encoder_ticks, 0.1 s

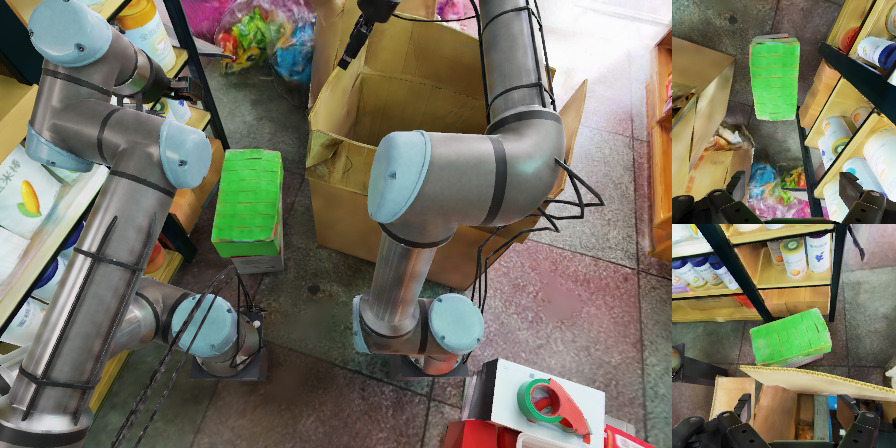R joints 87 -78 70 -74 -65 102, 556 -33 799, -10 43 -90, 95 -24 -22, 82. L joints 72 -127 111 -104 -81 -15, 378 309 849, 52 0 -86, 2 100 1, 88. Camera -188 13 1421, 46 -3 -89, -1 -100 2
3038,1162,2844,1203,1306,3211,82,2863,606,3314,862,1131,1881,88

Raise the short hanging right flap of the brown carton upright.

3037,1160,2845,1200,1303,3217,88,2863,606,3314,862,1131,1881,88
